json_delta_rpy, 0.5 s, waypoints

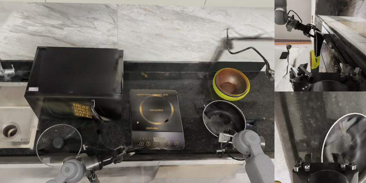R 475 -517 43, 41 -8 -91, 90 -15 42, 55. L 402 -65 104, 37 -91 -19, -7 18 -98, 87. Camera 3 -1 1250, 53 -6 -85, -3 -100 5

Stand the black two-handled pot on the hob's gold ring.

{"right": {"position": {"x": 1.5, "y": 0.1, "z": -8.5}, "rotation": {"roll": 0.3, "pitch": 0.3, "yaw": 0.0}, "grip": 0.00}, "left": {"position": {"x": 0.0, "y": -0.1, "z": -0.1}, "grip": 1.00}}
